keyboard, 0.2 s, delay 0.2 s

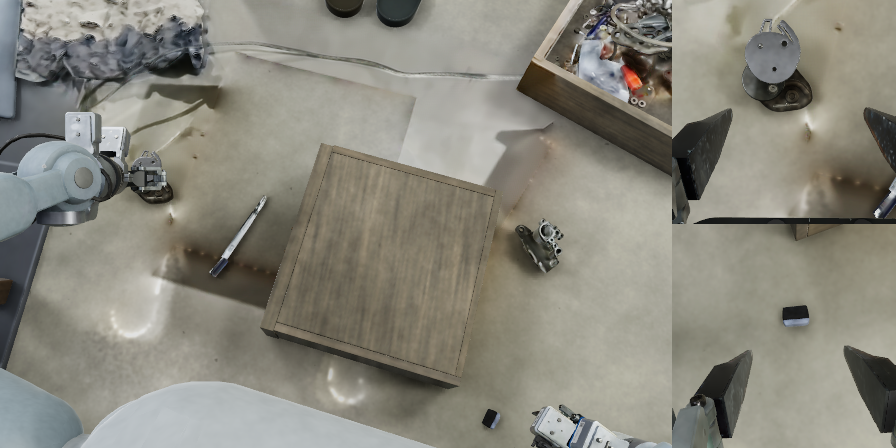R 299 1074 -21, -32 93 18, 53 2 85, 62. L -335 1056 392, 4 94 34, 100 -4 -1, 83. Camera 1182, 0 96 28, 100 0 0

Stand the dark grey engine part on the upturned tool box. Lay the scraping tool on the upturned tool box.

R> a1 f1 q1 x1 L> a4 w4 x1
